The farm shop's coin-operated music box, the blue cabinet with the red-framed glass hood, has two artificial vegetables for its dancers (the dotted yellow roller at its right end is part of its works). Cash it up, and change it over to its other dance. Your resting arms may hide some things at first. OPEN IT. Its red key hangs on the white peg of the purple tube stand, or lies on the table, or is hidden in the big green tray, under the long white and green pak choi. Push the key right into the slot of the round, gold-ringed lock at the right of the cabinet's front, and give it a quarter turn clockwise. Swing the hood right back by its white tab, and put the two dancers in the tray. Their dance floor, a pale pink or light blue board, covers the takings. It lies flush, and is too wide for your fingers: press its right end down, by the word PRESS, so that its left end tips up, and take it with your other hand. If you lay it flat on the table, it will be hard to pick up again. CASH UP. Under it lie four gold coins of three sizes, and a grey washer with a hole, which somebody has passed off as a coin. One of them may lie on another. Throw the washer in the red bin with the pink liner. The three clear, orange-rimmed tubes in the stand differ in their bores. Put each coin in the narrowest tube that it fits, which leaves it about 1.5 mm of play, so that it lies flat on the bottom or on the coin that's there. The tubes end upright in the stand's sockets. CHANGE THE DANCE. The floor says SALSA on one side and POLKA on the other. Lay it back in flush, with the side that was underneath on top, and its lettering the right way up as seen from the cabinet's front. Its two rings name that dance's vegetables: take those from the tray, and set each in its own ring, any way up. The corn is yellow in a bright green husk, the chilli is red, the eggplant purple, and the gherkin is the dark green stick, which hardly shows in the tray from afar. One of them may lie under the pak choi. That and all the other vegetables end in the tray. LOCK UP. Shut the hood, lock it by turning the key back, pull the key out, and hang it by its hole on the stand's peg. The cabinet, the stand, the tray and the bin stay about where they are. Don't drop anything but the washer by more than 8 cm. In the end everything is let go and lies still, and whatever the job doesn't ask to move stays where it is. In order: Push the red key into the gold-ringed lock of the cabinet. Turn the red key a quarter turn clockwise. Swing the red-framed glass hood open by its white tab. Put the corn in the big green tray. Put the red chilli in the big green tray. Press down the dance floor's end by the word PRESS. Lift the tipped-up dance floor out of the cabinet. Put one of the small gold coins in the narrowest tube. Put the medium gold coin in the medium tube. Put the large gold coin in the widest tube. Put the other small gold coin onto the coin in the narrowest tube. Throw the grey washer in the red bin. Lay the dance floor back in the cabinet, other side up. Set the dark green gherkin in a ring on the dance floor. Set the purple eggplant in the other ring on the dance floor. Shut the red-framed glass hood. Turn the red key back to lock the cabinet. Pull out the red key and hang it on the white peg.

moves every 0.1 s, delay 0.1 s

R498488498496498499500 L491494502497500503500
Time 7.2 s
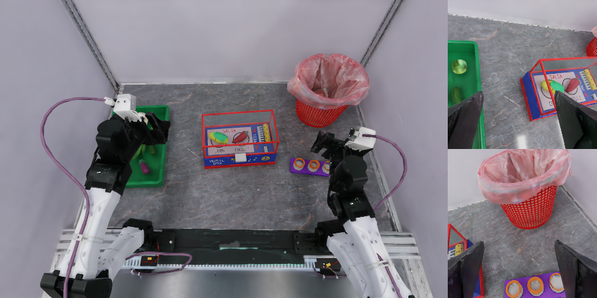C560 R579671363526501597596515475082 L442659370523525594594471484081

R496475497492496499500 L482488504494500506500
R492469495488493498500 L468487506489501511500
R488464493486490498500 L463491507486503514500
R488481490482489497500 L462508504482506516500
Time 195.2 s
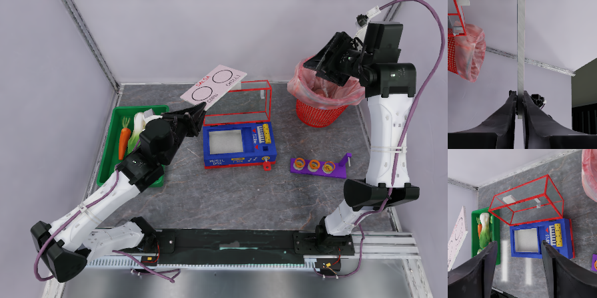C560 R552628390465547581580561499050 L482639370534510594476405519006

R474461467504497514500 L520465509510494487495
R473461466503497515500 L520462508511494486495
R470459462503496517500 L528458508512495484495
R476464468503497514500 L522466506509496487495
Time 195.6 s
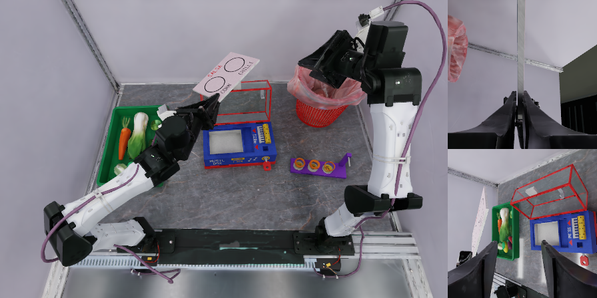C560 R544619382456541580570571502050 L494632373532499595466407510006

R476469473503497514500 L522472507509495487495
R476474478503498513500 L520476506509495487495
R474478482503498513500 L524477506510495486495
R477481486503498511500 L523482505509497488495
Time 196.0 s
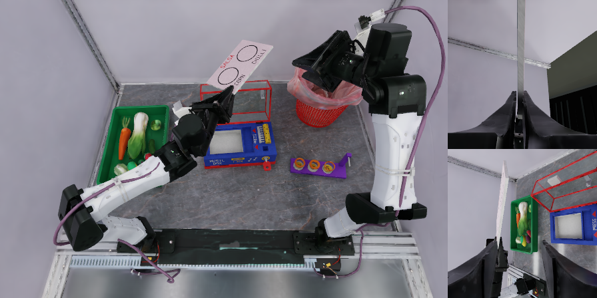C560 R537613375450535579561579504050 L503630375530490595458409504006

R486484493504500508500 L512482503507497490495
R490488502504501505500 L506480501507497491495
R491493507504501504500 L504479499507497492495
R491495509504501503500 L507483499506497493495
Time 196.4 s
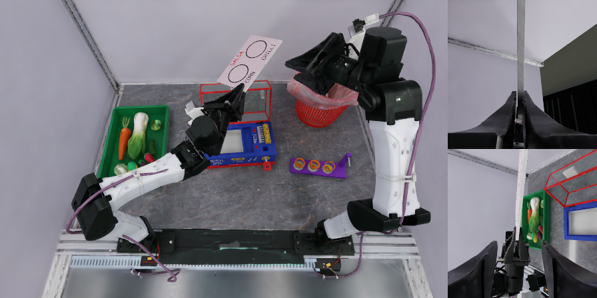C560 R533611374446532578557582505050 L507628377527484595451413499006

R491496510504501502500 L508489500505498495495
R492494508504501501500 L508492500504498497495
R493493508504501501500 L506491500504498497495
R493495510503501501500 L507490500504498497495
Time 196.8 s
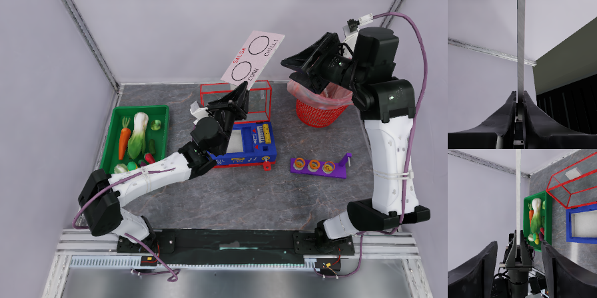C560 R531612375446531578556583506050 L510628378526481595448415497006

R493497512503501501500 L507491500503499497495
R493498511 L505492499503499498495
R494498509 L503493499
R496499507 L501492498
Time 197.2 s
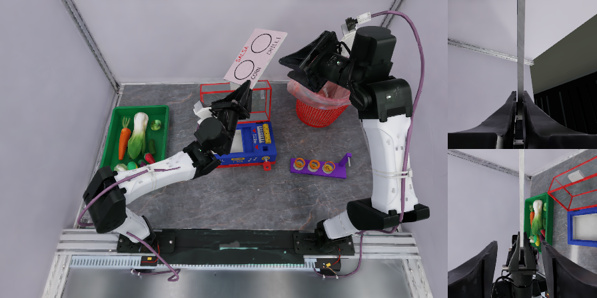C560 R531612376446530579556583507050 L511628378525479594446416496006

R497499507 L501493498
R497499506 L502494498
R497498505 L502495499
R498499504 L502495499
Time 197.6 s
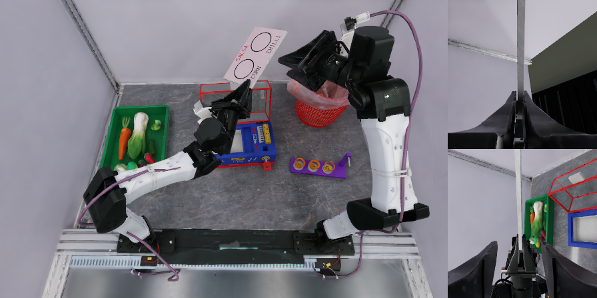C560 R530612378446529579556583507050 L512627378525477594445417494006

R499499503 L501497499
hold
hold
hold
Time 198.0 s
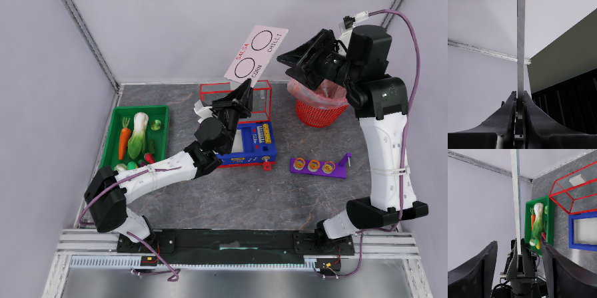C560 R530612379447529579555583507050 L512626377524477594446416493006

R500498498
R500498498
R500498498
R500498498
R500498498
R500498498
R500499498
R500498498
R501499499
R500498499
R500499499
R500498499
R500499499
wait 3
R495502507
R490504514499499500500
R490504515
R490506519
R492507518
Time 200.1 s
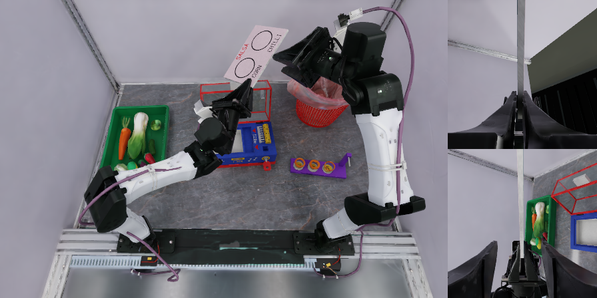C560 R527613381445530578556583507050 L512626377524477594446416493006

R492503517
R494500514
R495499513
R495500513
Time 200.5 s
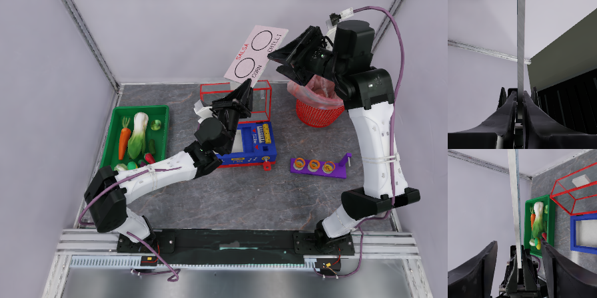C560 R524615384445531578556583506050 L512626377524477594446416493006

R495500513
R494500514
R495500513
R497499511
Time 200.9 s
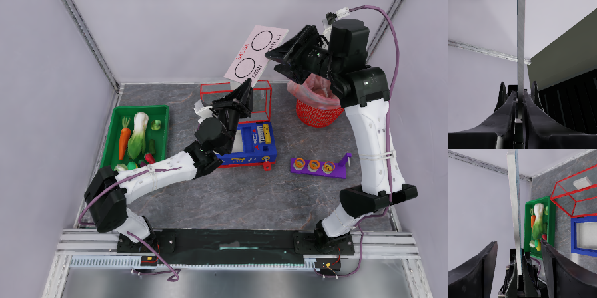C560 R523615386445531578556583506050 L512626377524477594446416493006

R498498508
R500498506
R500498506
R500498506502500500460
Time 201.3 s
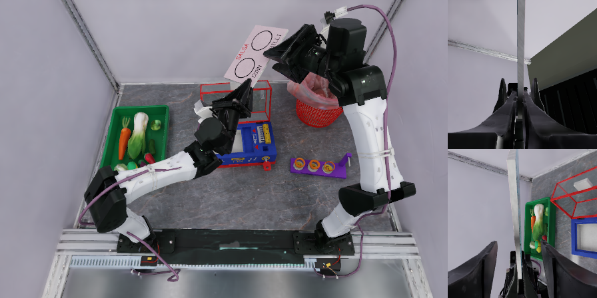C560 R523615387445531578556583506050 L512626377524477594446416493006

R500498506501500500460
R500499505501500500462
R500500504501500500489
R501501501500500500495
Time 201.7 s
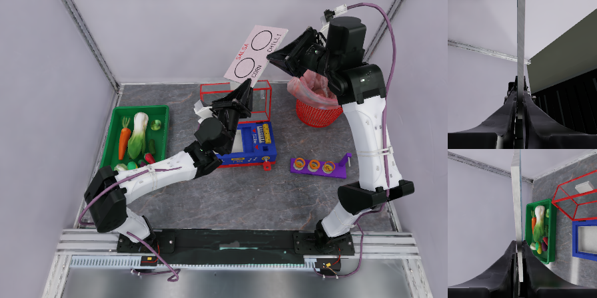C560 R522615388445530578556583507006 L512626377524477594445416493006

R501501501500500500496
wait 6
L500500500500500500527
L500500500500500500527
L500500500500500500524
R500503500
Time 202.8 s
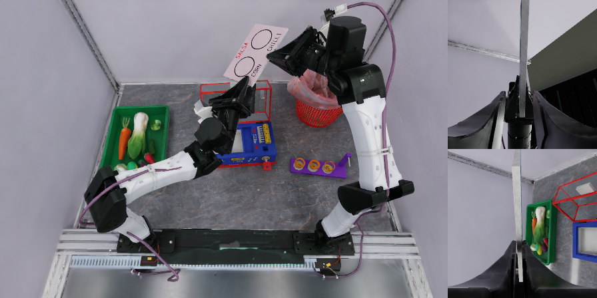C560 R522614389445529579555583509006 L512626377524477594445416493031

R500504499 L497491489
R500503499 L494481479
R500503499 L493477475
R501502499 L480480469500499503540
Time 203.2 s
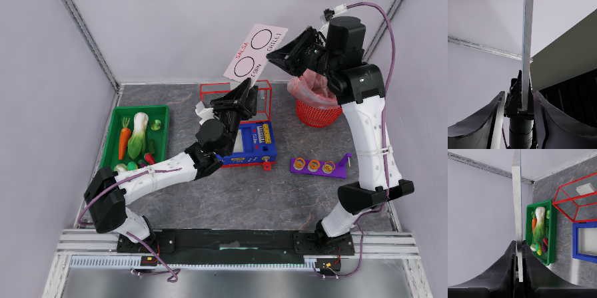C560 R522614389445529578555583508006 L514625373527478594446416496032

R501502499 L470488468500498506540
R500502499 L460505479499498514537
R500502498 L457523491498499522511
R500502499 L470528502498499521507
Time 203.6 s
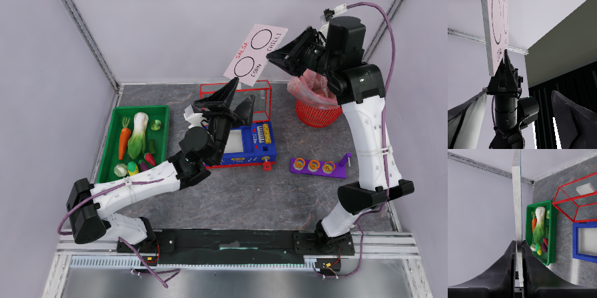C560 R522614389445529578555583508006 L504619364529478593450414495080

R499502498501500495495 L473535507497501525500
R496502496504499491495 L477539506497504528500
R497501497504499491495 L483537504497504525500
R493503495508497486495 L476533503497505526500
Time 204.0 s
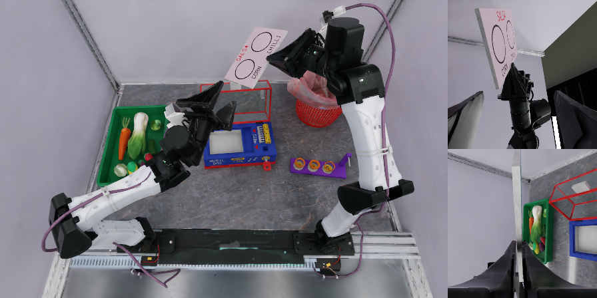C560 R522617388446532578559580507006 L493626367532485594468405496080

R492506494512496481495 L475533501497506527500
R490514493514495477495 L469538502497507531500
R489522492515495474495 L463540503496507533500
R492526492516496473495 L466540501496508534500
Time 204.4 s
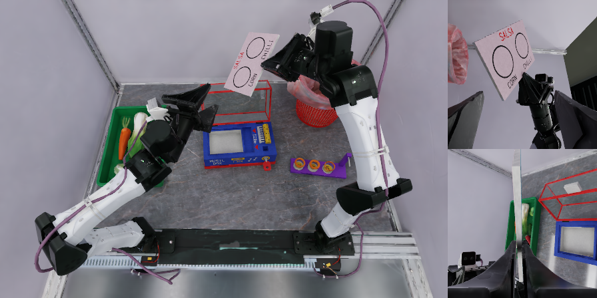C560 R517625386448538577572568515006 L483630369537494593489401497080

R494519491520496473495 L468541500495510535500
R495511492522495474495 L469539499495510535500
R496507493523495475495 L468532498496511534500
R495507495523496476495 L467524495498511532500
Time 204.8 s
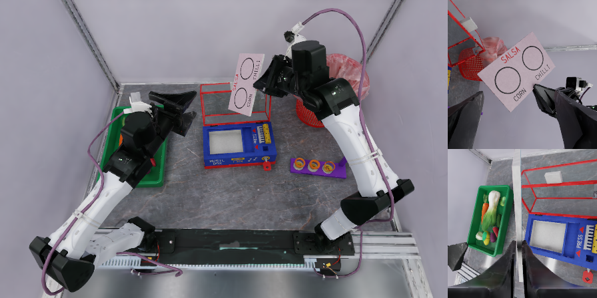C560 R514637383453544577585547525006 L472640372540510591517402503080

R495511496522496475495 L466520495499512532500
R494512496522496475495 L465520495499511532500
R495511498522496476495 L465522496499511532500
R495510498522496476495 L465525498498511532500
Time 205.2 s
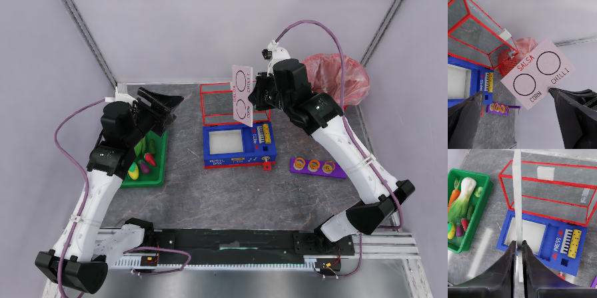C560 R511648380458545579591521536006 L459645373540524588544410504080

R495509498522496476495 L464528499497511532500
R495508498522496477495 L463528499497511532500
R495508497522497477495 L462527499498511532500
R495507498522497477495 L461527498498511532500
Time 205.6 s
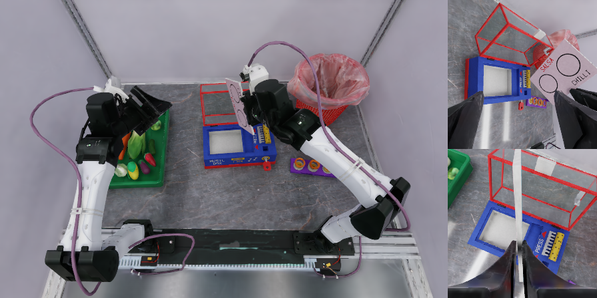C560 R508661377464545582589489545006 L445652374537540584570429503080

R494505498522497477495 L460527499499510532500
R494505498521497477495 L459526500499510532500
R494505498521497478495 L458526500499510532500
R494507498520497477495 L457525501499509532500
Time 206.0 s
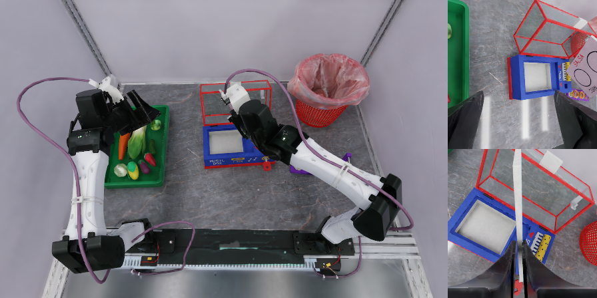C560 R506668375468542585580464547006 L435659375531551581586449500080

R493509498520497477495 L456525502499509532500
R492511499519498477495 L455525503499509533500
R491515499518498476495 L452524504499507533500
R490518499517498475495 L455519504500506531500
